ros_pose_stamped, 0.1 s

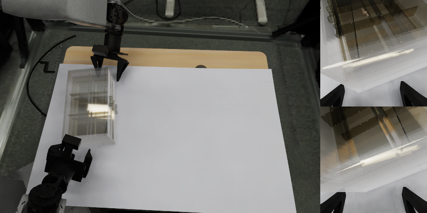R 354 -1 37, 37 64 -67, 68 -68 -28, 73. L 550 192 29, -56 -58 -58, -71 70 -2, 71. Camera 508 -273 726, 19 35 -92, 86 -50 -2
right_pose: {position: {x: 0.3544, y: -0.0008, z: 0.0366}, orientation: {x: -0.863, y: -0.299, z: -0.308, w: 0.266}}
right_gripper: {position: 0.0730}
left_pose: {position: {x: 0.5502, y: 0.1920, z: 0.0287}, orientation: {x: 0.340, y: -0.823, z: 0.182, w: 0.418}}
left_gripper: {position: 0.0715}

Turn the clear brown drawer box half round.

right_pose: {position: {x: 0.3688, y: -0.0030, z: 0.0413}, orientation: {x: -0.857, y: -0.317, z: -0.303, w: 0.272}}
right_gripper: {position: 0.0722}
left_pose: {position: {x: 0.5345, y: 0.1975, z: 0.0281}, orientation: {x: 0.358, y: -0.816, z: 0.184, w: 0.415}}
left_gripper: {position: 0.0713}
